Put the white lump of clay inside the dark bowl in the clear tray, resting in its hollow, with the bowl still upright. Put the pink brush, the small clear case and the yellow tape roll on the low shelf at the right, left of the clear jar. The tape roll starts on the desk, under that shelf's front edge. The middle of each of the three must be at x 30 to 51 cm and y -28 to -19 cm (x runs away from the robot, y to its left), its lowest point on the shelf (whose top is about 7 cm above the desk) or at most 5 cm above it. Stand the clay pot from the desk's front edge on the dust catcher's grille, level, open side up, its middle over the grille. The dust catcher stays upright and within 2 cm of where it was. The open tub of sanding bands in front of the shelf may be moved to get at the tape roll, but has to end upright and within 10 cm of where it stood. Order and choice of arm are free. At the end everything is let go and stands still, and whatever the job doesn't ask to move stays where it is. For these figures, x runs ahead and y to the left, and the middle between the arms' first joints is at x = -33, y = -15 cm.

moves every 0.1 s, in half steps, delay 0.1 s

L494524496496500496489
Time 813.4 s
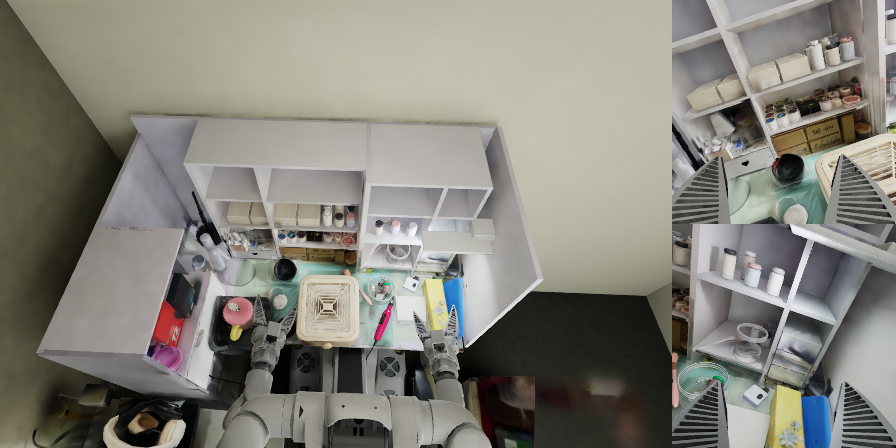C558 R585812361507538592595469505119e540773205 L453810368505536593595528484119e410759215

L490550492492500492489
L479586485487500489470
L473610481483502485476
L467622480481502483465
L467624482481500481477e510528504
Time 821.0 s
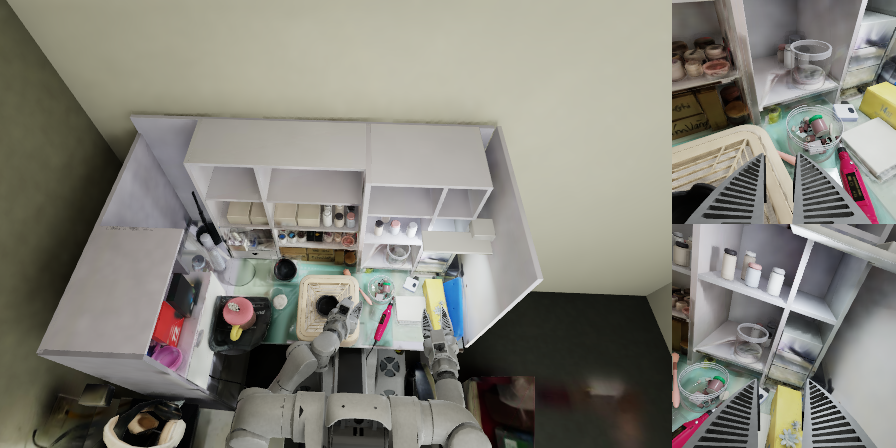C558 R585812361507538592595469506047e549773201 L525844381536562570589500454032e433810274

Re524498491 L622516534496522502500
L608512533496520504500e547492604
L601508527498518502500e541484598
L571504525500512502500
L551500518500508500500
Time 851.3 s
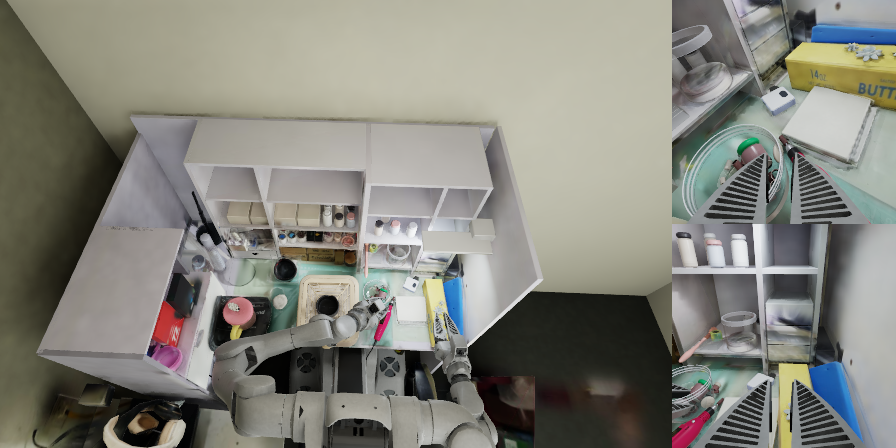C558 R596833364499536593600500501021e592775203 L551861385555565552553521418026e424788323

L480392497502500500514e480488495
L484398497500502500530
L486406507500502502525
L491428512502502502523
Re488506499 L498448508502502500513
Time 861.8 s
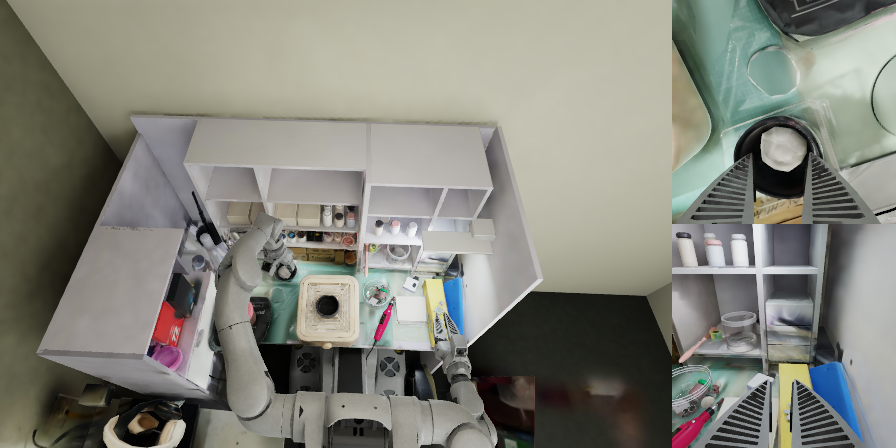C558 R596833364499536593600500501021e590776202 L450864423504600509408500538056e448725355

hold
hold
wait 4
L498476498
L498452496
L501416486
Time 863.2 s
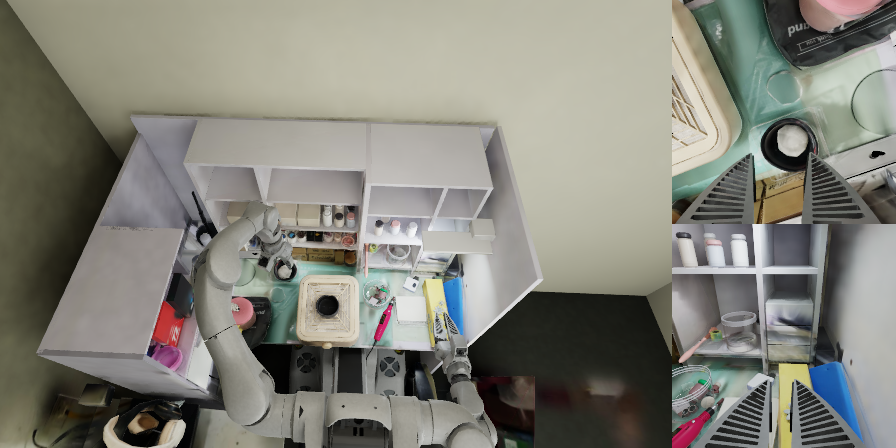C558 R596833364499536593600500501021e590776202 L451839416504600509408500539056e438704348

L499476486
L500492494
L498500496
L498502496
L498502496
L498500496
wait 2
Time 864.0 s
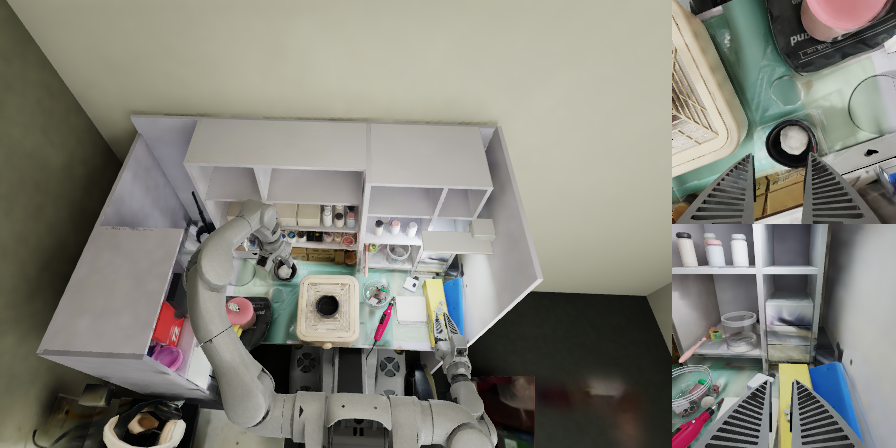C558 R596833364499536593600500501021e590776202 L452834414504599509408500539056e436699345

hold
hold
hold
hold
hold
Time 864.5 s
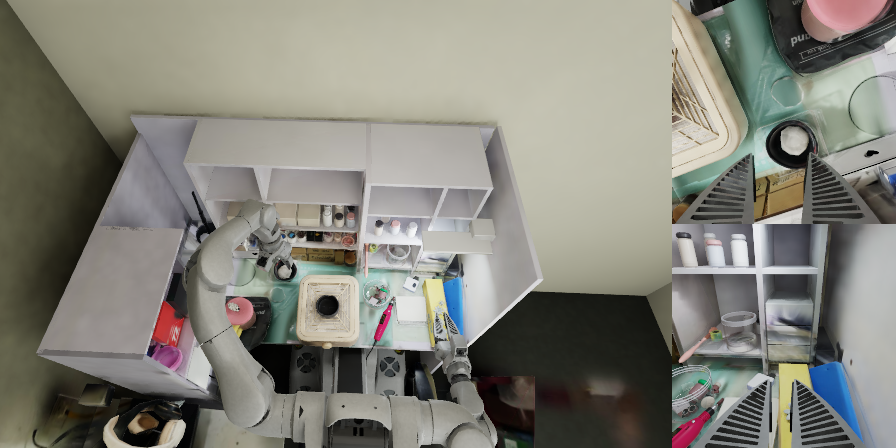C558 R596833364499536593600500501021e590776202 L451834414504600509408500539056e436699345

hold
hold
hold
hold
hold
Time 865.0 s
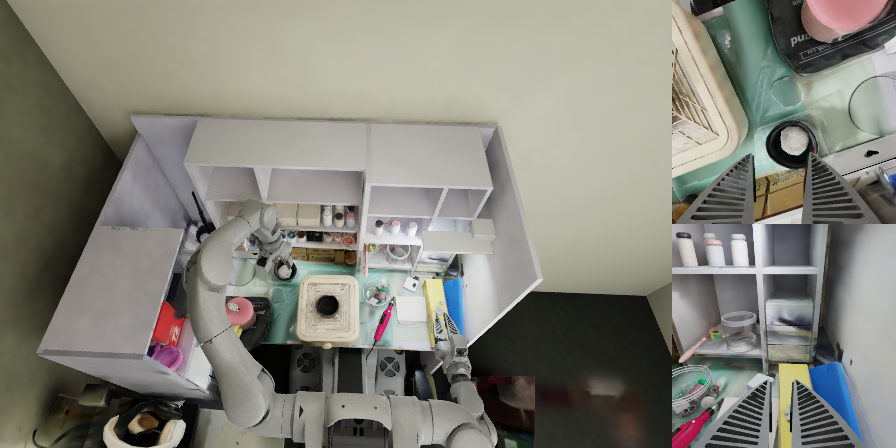C558 R596833364499536593600500501021e590776202 L451834414504600509408500538056e436699345

hold
hold
hold
hold
hold
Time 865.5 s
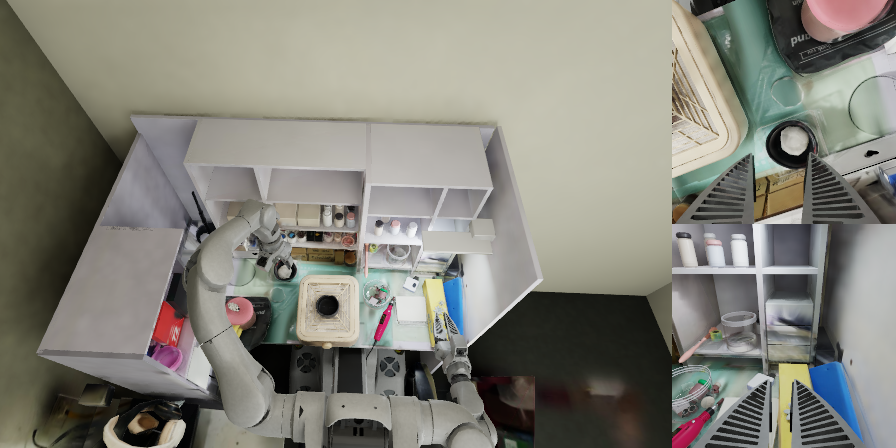C558 R596833364499536593600500501021e590776202 L451834414504600509408500538056e436699345

done
